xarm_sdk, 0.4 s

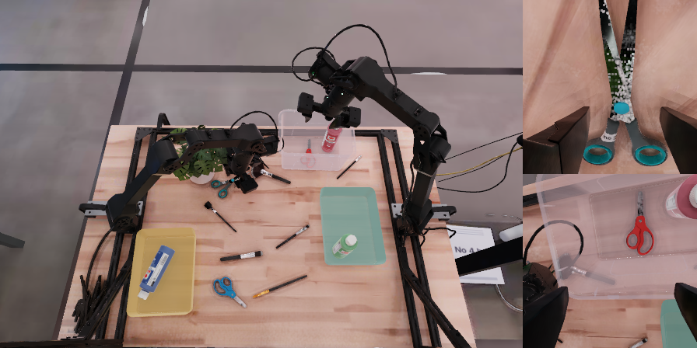R 248 -151 248, 9 23 -97, -13 -96 -24, 72. L 164 124 17, -14 30 -94, -84 -53 -5, 48. Camera -296 18 1035, 43 0 -90, 1 -100 0
right.set_servo_cartesian([248.0, -150.6, 247.8, -166.1, -3.5, -8.6])
right.set_gripper_position(766)
left.set_servo_cartesian([163.5, 123.8, 16.5, -177.1, 19.4, -56.8])
left.set_gripper_position(515)

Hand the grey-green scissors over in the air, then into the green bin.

right.set_servo_cartesian([247.4, -150.2, 258.6, -165.5, -3.9, -8.5])
right.set_gripper_position(770)
left.set_servo_cartesian([163.7, 125.2, 13.3, -174.6, 19.2, -51.6])
left.set_gripper_position(228)
